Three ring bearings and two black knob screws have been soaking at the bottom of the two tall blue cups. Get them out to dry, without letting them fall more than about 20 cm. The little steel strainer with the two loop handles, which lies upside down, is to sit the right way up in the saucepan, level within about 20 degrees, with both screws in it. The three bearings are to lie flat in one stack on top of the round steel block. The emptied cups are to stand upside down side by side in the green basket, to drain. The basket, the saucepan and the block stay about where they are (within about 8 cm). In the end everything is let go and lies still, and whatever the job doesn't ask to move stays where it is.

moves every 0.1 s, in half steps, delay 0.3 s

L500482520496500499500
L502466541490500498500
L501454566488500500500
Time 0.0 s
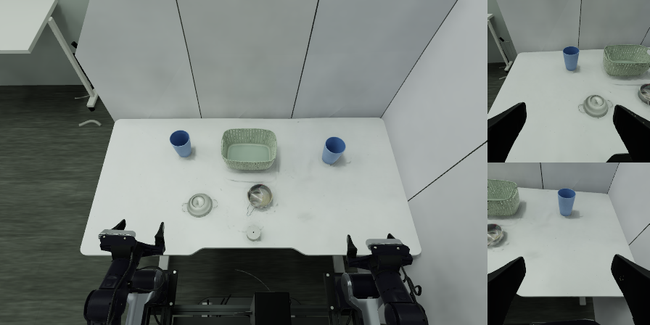C561 R578694300505553585600490501100 L424689308503547588600505493100

L502448578490500498500
L502452582492500498500
L503460584492498498500
L504468589492498498500
L504472591492498498500
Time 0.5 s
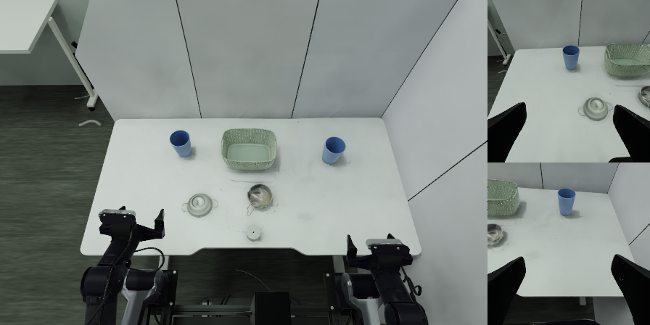C561 R578694300505553585600490501100 L424684318504555583600504493100

L503480593494500499500
L505486595494500499500
L505490595494500499500
L507498593495500497500
L507504593495500497500
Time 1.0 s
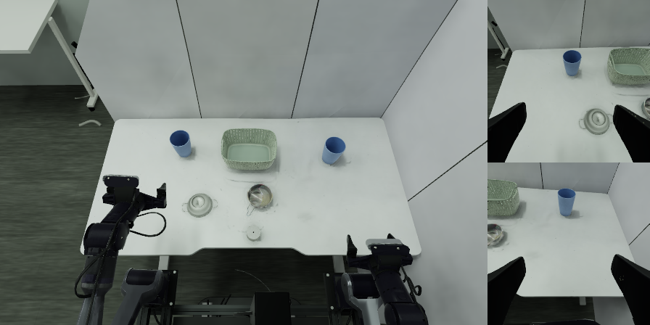C561 R578694300505553585600490501100 L425680333503562579600503494100

L508508591495500497500
L508514591495500497500
L508520589495500497500
L509524588495500497500
L509526586496500497500
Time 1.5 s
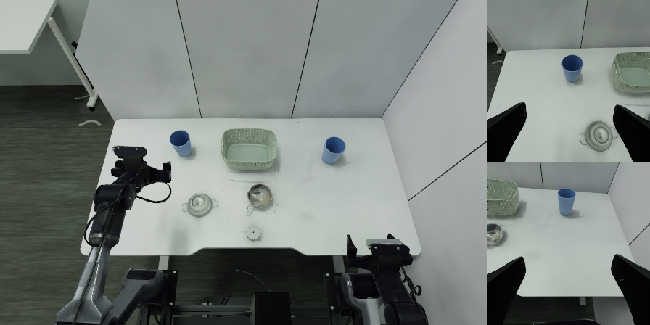C561 R578694300505553585600490501100 L425683353503569573600503493100

L509532586496500497500
L509534584496500497500
L510540580496500497500
L511542578496500497500
L511544576496500497500
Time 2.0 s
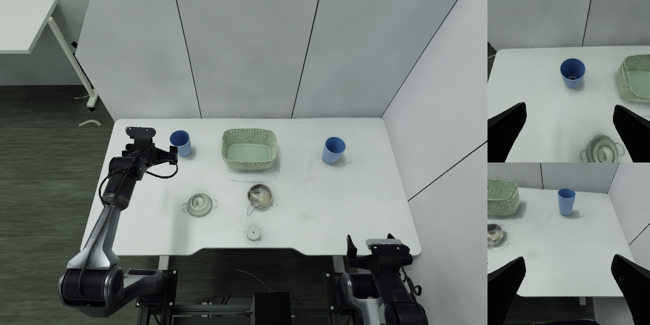C561 R578694300505553585600490501100 L426691369503574567600502493100

L512548572496500497500
L512552570496500497500
L513554568496500497500
L513556564496498497500
L515554558496498497500
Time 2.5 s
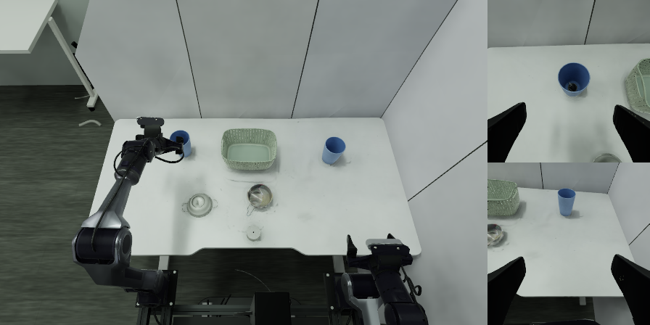C561 R578694300505553585600490501100 L427702383503578563600502493100

L514548550
L512538543500500498500
L508520530
L507514526
L507512524502500500500
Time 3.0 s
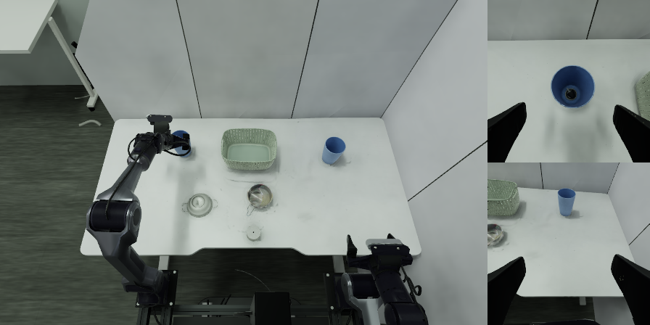C561 R578694300505553585600490501100 L428714393503581558600500494100

L507514524
L506514522
L506512520
L507508518502500498500
L507508518
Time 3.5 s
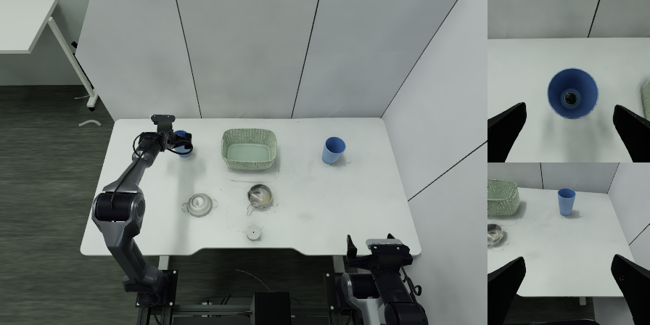C561 R578694300505553585600490501100 L429720397503582557600501494100

L507508518
L505504515
L505498513
L506494511
L506492511
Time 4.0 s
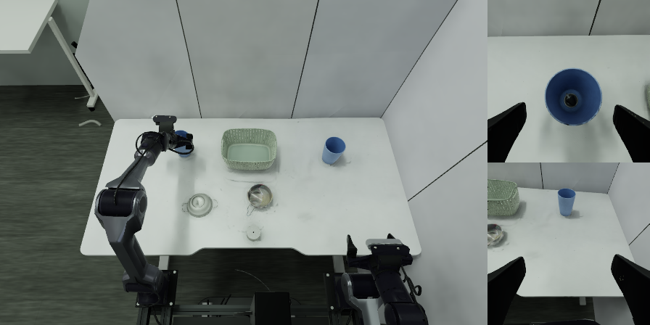C561 R578694300505553585600490501100 L429724399503583556600501494100

L506494509
L504494509
L505494507
L503496505
hold
hold
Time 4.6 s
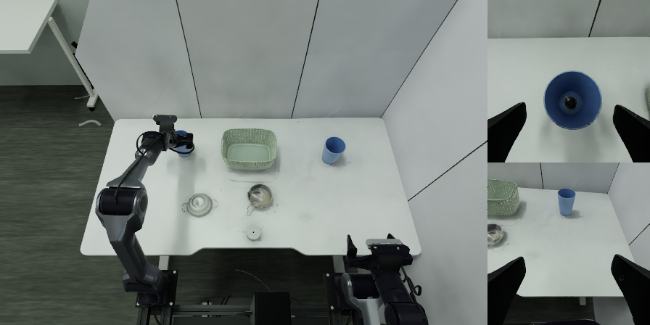C561 R578694300505553585600490501100 L429724400503582557600501494100

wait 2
L502520511
L505536517
L504544521
L503532513
L502524511
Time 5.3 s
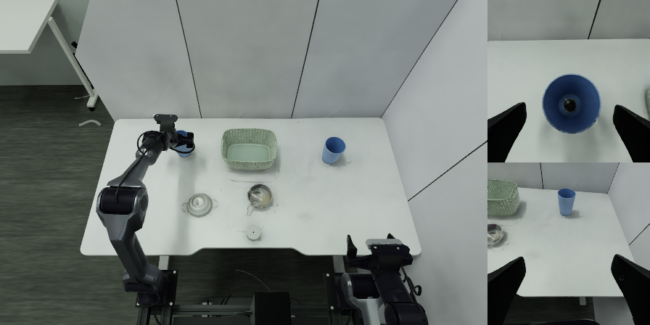C561 R578694300505553585600490501100 L430725401503582558600500494100

L500520508
L500520508
L501520506
L499518506
L499516506
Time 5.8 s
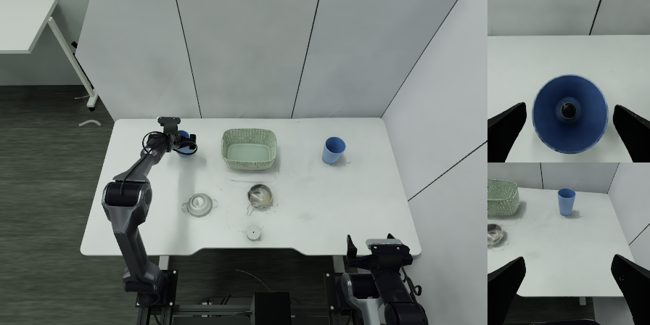C561 R578694300505553585600490501100 L430732404503582557600500494100

L499516506
L499516506
L499510504
L500504502
hold
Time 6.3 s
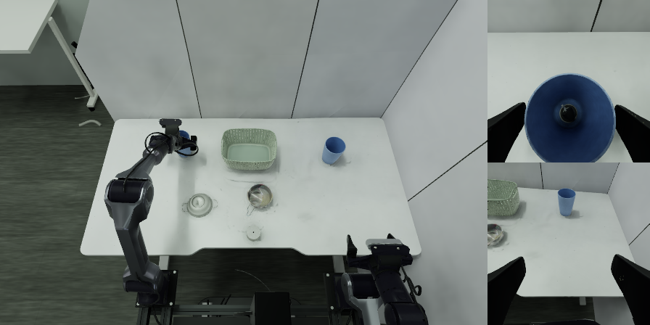C561 R578694300505553585600490501100 L431736405503582557600500494100

hold
hold
R485500505494496509486 L498498500500502502460
R471498510488494518486 L498498500500502502460
R454496517480492529493 L498498500500502502460
R443492521476490536500 L498500498500500502460
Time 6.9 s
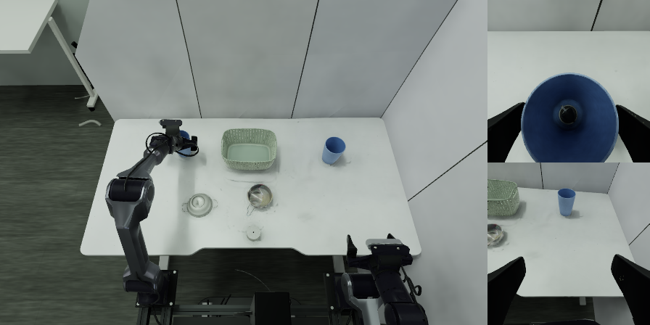C561 R578694300504553585600490501097 L431737405503582557600500494093

R436490524474490539500 L500484498498500500460
R434490525471490541500 L501468496498500500460
R434488525469492541500 L510448480498494491490
R434488525469494541500 L520430463497486483490
R454490517480498527500 L521440470499488484490
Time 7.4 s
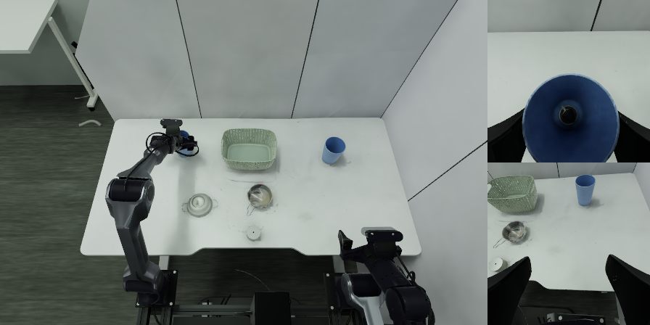C561 R568694303488564576599511506087 L431736405503582557600500494074

R456490517480498527500 L530456453497482477490
R453488521480498529500 L535470438492478470490
R461488521481500523500 L532480441492480472490
R459488522478500526500 L535476438492478470490
R454488523476502528500 L536474432492476468490
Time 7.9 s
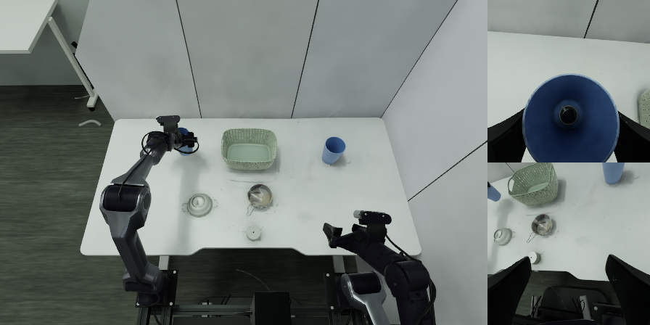C561 R557693307470572563594534506087 L434726400506582557600492501074

R459490520481500525500 L531478441493480472490
R457490522476502526500 L533478437490478469490
R452488527474502529500 L537478430489474465490
R461488523479502522500 L530482443490480471490
R456490524477502524500 L535484450490478469490
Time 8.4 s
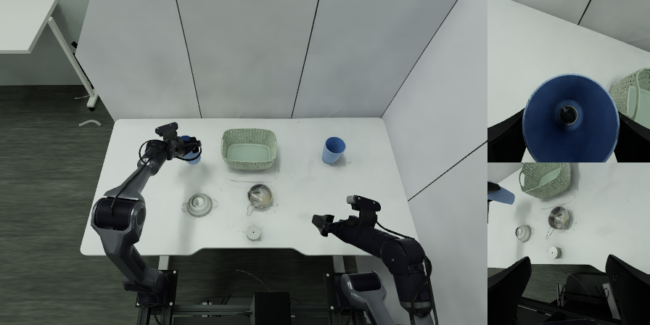C561 R549691311458575551587550499087 L441722388513583554595474516074

R451490529474502527500 L542486456488476467490
R444488535467506532500 L550484455486472460490
R441488539464506535500 L554484456484470458490
R441490541465508534500 L554484458482470458490
R441492541465508534500 L554484458480470457490
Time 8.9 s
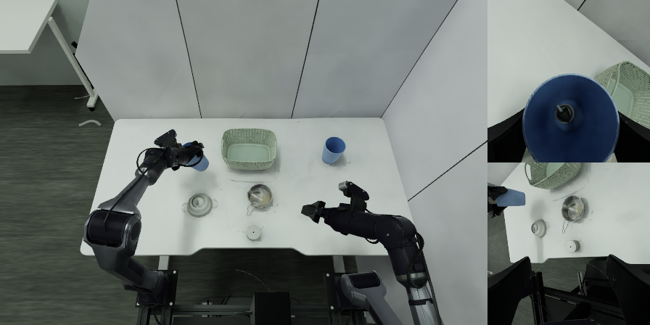C561 R541690315446575539577562488087 L447719378522583552585458532074

R442494543463510533500 L552482458480470457490
R444494546463510531500 L552482458478470457490
R445496548463512531500 L552482456478472459490
R445498550461512531500 L552480456476472458490
R446504552461514529500 L550480453476472458490
